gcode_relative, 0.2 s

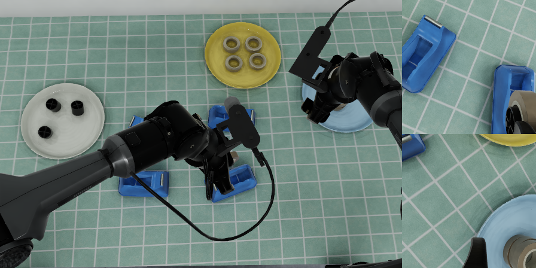R 368 -267 126, 41 5 -91, 77 -55 32, 72. L 222 -66 144, 16 -38 -91, -93 -38 0, 12. Camera -1 0 858, 35 -3 -93, -3 -100 3

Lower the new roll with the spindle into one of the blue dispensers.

T1 G91 G1 X6.6 Y-16.5 Z-7.0 A-0.9 B4.1 C-1.0 S72.0
T2 G91 G1 X-3.8 Y-6.7 Z-8.6 A0.1 B0.2 C-1.8 S0.0
